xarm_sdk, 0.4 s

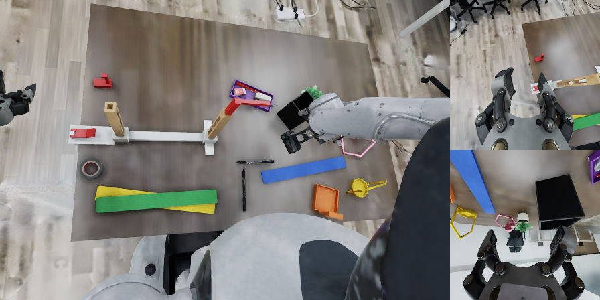R 409 -318 141, 21 -41 -89, 91 40 2, 117. L 434 490 270, 82 -16 -56, -19 -98 0, 47. Camera 141 208 875, 24 -26 -94, -6 -96 26
right.set_servo_cartesian([409.5, -317.6, 141.0, 178.5, 27.4, 113.1])
right.set_gripper_position(824)
left.set_servo_cartesian([433.7, 490.4, 270.5, 179.8, -56.1, -10.6])
left.set_gripper_position(330)

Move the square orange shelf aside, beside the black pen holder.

right.set_servo_cartesian([352.3, -345.8, 133.7, 177.7, 23.7, 101.9])
right.set_gripper_position(828)
left.set_servo_cartesian([433.7, 490.4, 270.5, 179.8, -56.1, -10.5])
left.set_gripper_position(331)
